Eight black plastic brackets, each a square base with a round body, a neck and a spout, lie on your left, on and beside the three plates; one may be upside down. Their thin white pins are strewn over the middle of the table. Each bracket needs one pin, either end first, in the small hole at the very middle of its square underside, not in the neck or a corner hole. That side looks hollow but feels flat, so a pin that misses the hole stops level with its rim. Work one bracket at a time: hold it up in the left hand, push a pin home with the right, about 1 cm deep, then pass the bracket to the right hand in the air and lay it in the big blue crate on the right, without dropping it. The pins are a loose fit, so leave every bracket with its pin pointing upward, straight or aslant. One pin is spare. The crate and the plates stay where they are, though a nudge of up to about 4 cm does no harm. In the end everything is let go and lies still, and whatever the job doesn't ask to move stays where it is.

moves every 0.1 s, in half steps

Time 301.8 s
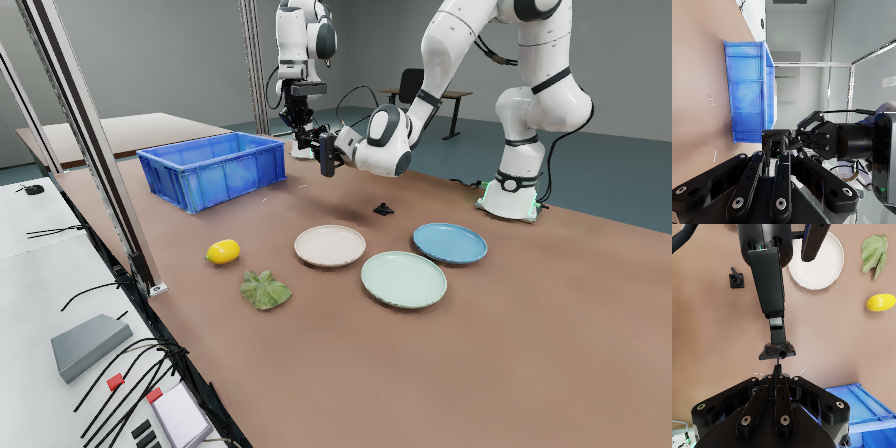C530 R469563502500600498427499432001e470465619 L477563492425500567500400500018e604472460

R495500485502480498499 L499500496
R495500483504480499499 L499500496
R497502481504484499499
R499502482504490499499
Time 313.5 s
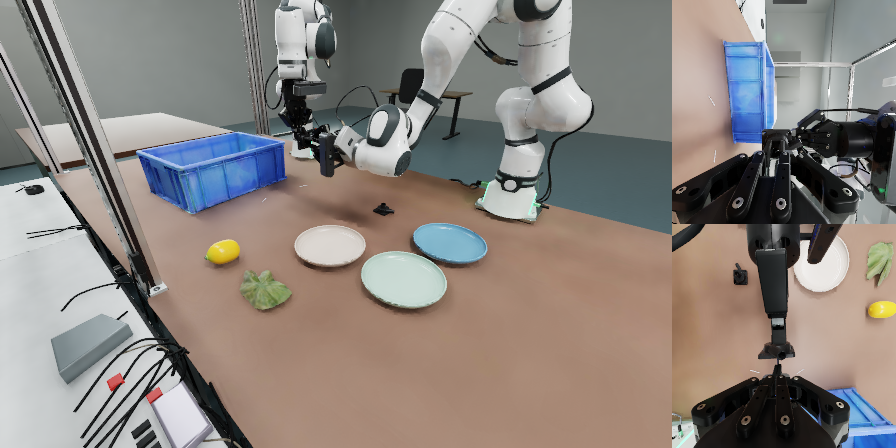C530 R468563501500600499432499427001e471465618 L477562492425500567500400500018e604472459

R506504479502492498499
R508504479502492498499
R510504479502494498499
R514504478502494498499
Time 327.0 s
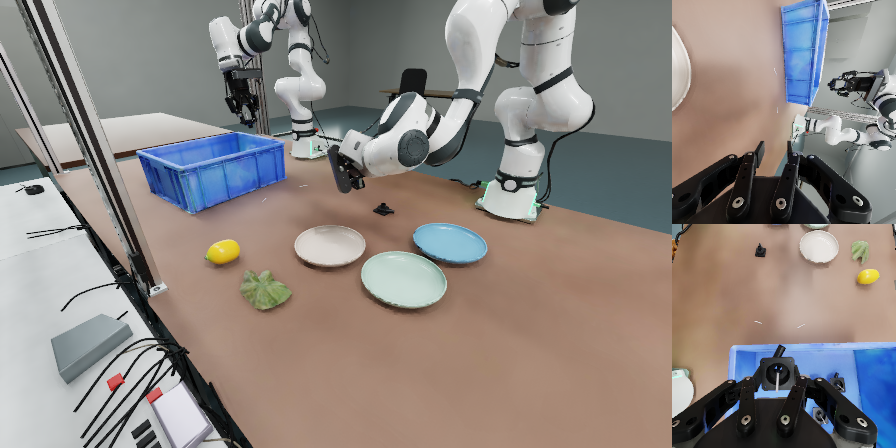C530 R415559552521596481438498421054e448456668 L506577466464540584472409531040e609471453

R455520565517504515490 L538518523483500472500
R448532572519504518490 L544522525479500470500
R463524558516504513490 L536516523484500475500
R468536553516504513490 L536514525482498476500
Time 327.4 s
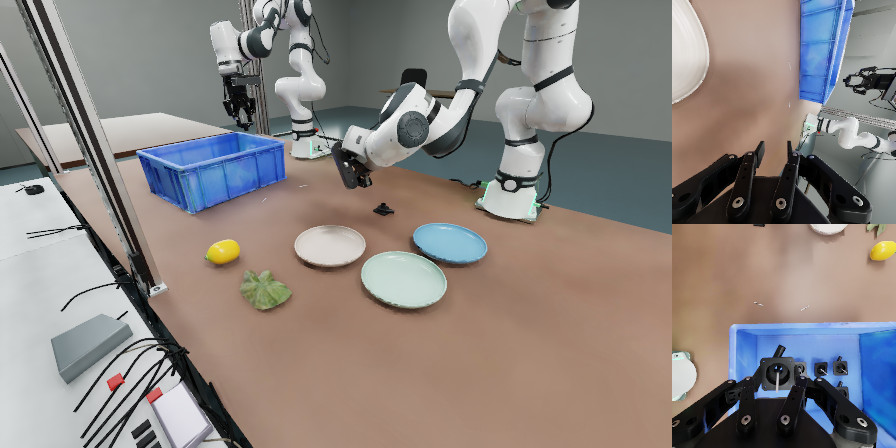C530 R408564560513598488439499421054e449456669 L511580468470552580462416540040e612467458

R467548549517504515490 L540516526480498474500
R462562552519504520490 L544520526477496471500
R467552537514506515490 L534512525484496479500
R471564527510506512490 L536510525482494478500
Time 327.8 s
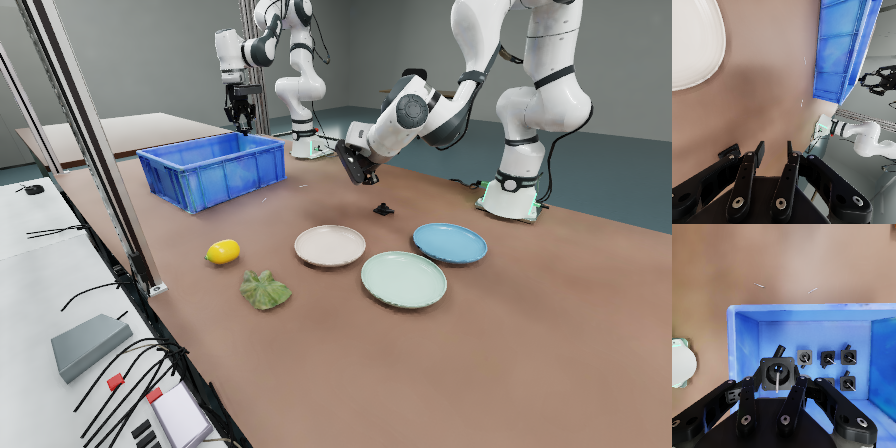C530 R405570567506600495440500420054e449456669 L515583470474562574455424547040e616464461

R470576521508506510490 L538512525480494478500
R467592522510506510490 L544516526476494475500
R470578517509506508490 L534510527481494480500
R473582513507506505490 L535508529479494482500
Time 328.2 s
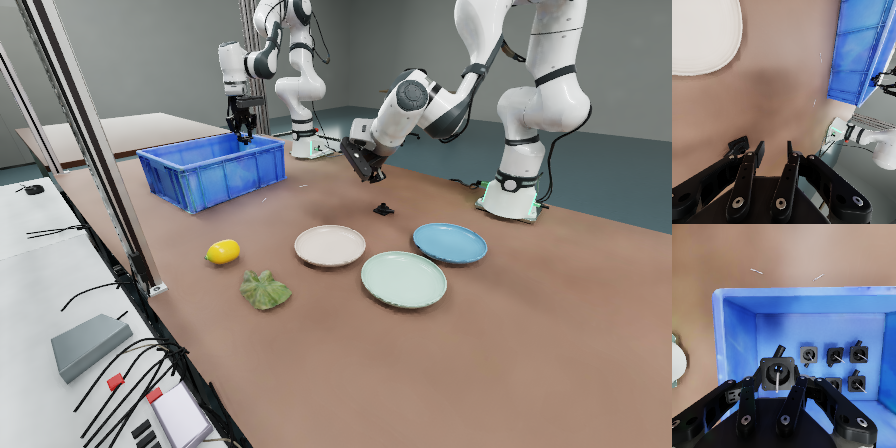C530 R403582570502600498440500420054e449456663 L521585473479572566447435554040e621461466

R474586509506506503490 L538510527475492481500
R476596508504506503490 L541514530471492478500
R480604507504504501490 L546518535468490478500
R485610503 L552520540461490479500
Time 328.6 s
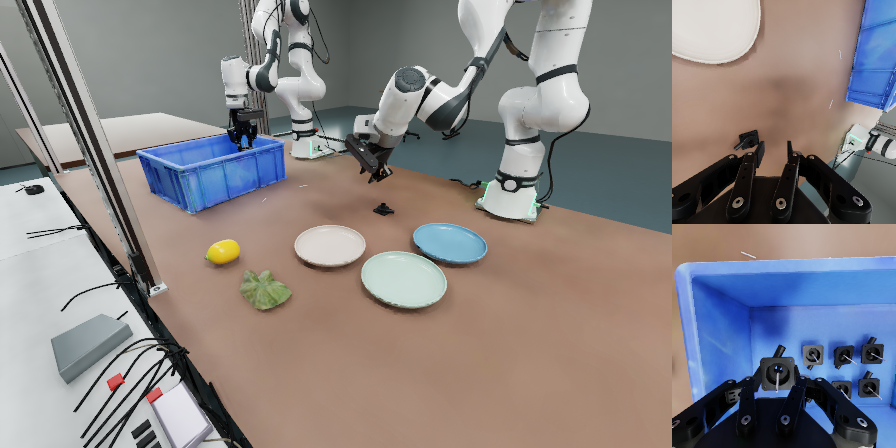C530 R401592571500600499439499421054e448455655 L526588475483582555441447561040e626459470

R490586500 L540514534469490482500
R488576498 L544516535466490484500
R489568496 L547520531463490483500
R489558496 L551528532455490481500
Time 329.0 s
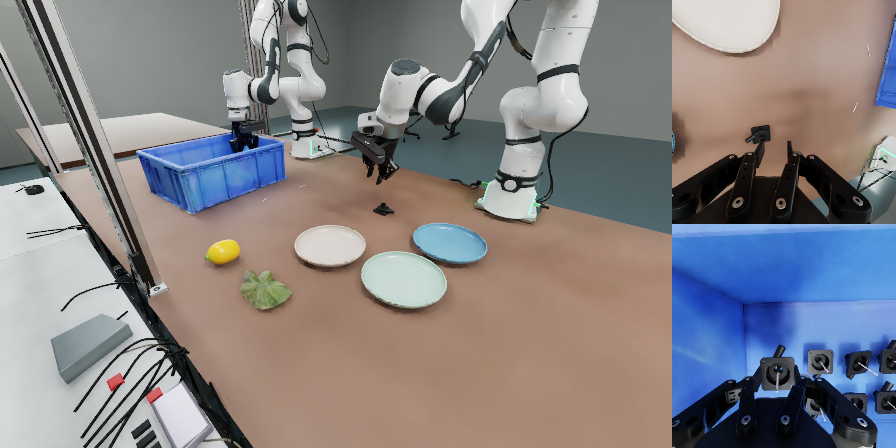C530 R401605571501600499439500421054e446457642 L533592478490593535434468568040e632457474

R488552498 L552532536452490483500
R488546498 L548536537452492485500
R488540498 L546538535452492487500
R488538498 L539546532463494491500
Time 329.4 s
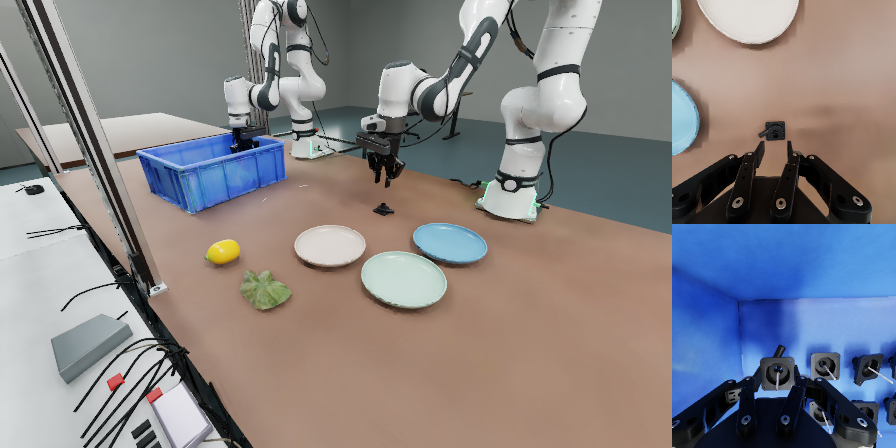C530 R401611572501600500439500421054e446458636 L541598482498600509431492572040e634456478

R489534496 L531550528475494493500
R491530496 L524550523487496495500
R491524494 L514542515493496497500
R491522494 L504542511496496497500
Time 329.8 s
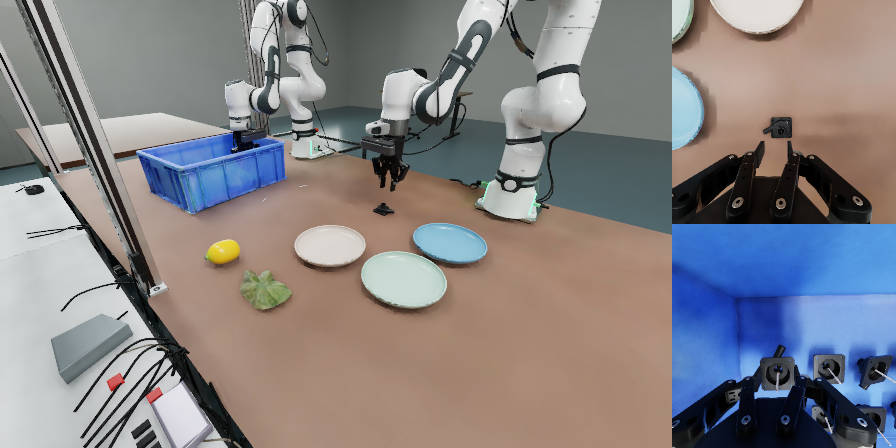C530 R401613572501600500439500421054e446459632 L546603484499600501431499572040e634456479

R489522494 L496542511
R489522494 L494542513
R489522494 L494540513501494496500
R487522494 L492538513501494496500
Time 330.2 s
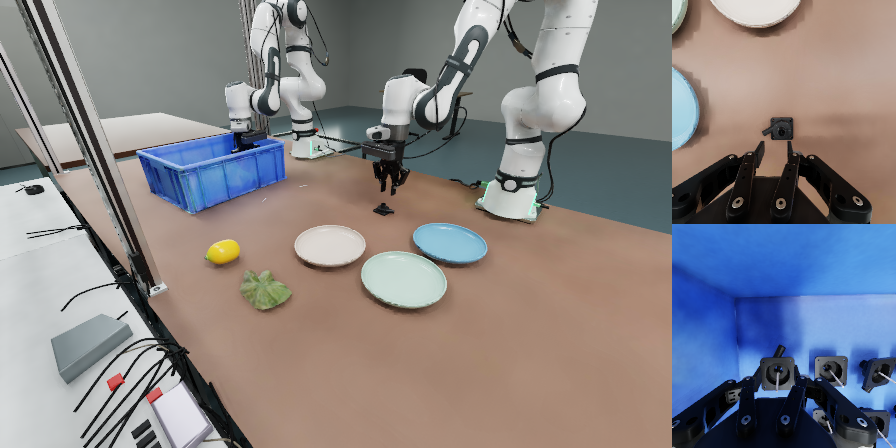C530 R401615572501600500439500421054e446459630 L547607485499600500431499572040e630457478

R487518494 L492532511
R487520494 L490532510
R485524493 L490532508
R485524495 L490530508
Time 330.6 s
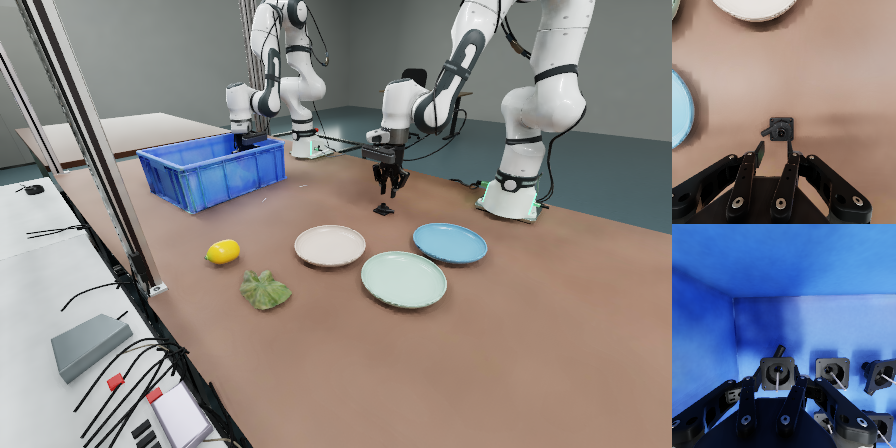C530 R402616572501600499439500421054e446460629 L547609485499600500431499572040e628458478

R485520495 L490526508
R484516497 L490520508
R485514495 L489516506
R485512495 L489514506
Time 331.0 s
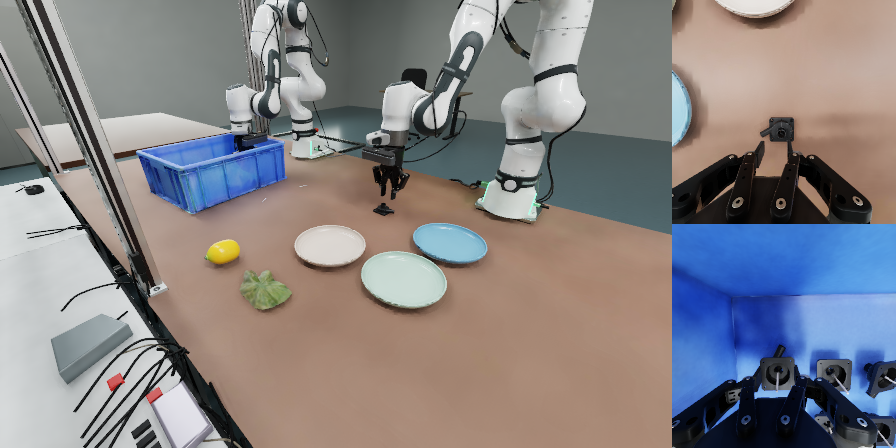C530 R402617572501600500439500421054e446460627 L547611485499600500430499572040e626458478

R485510495 L489512506
R484510497 L489510506
R488508498 L489506506
R494506499 L493502503
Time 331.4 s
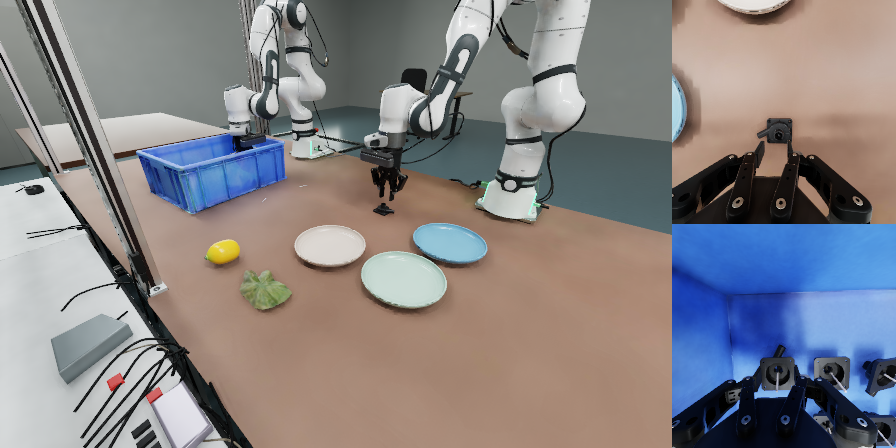C530 R400618571501600500438501421054e446461626 L546613486500600500429500571040e624459477

R496504499 L496500501
R496504499
R496504499 L502496498
R496504499 L504496499
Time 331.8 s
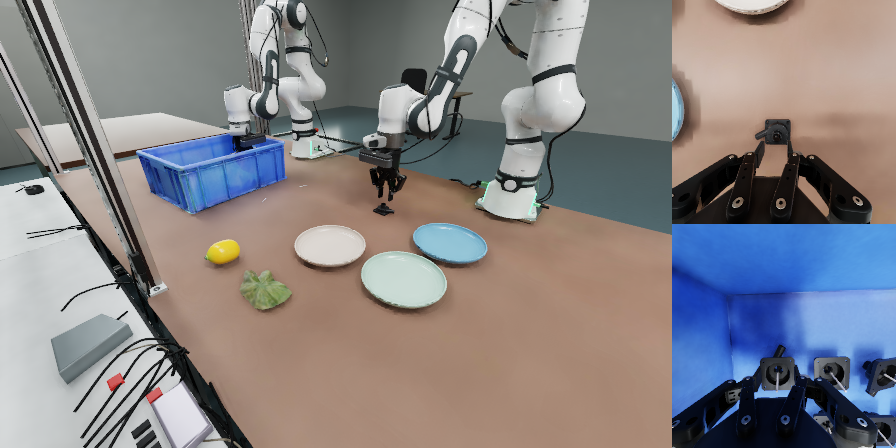C530 R400618571502600500438501422054e446461626 L545613486500600501429500571040e623460477

R496504499 L504496499
R496504499 L504496499
R496504499 L504496499
R496504499 L504496499
R496504499 L504496499
R496504499 L504496499
R496504499 L504496499
R496504499 L504496499
R496504499 L504496499
R496504499 L504496499
R496504499 L504496499
R496504499 L504496499
R496504499 L504498499
R496504499
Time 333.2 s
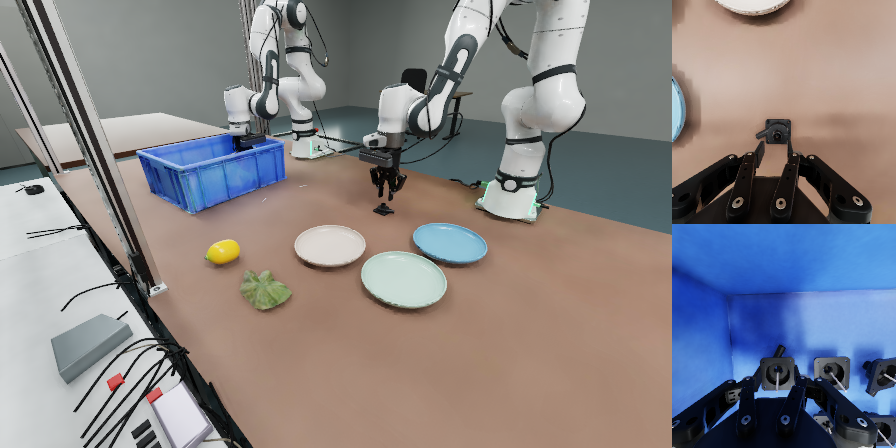C530 R400618571502600500438501422054e446461626 L545612486500600500429500571040e623459477

R496504499
R496504499
R496504499
R496504499
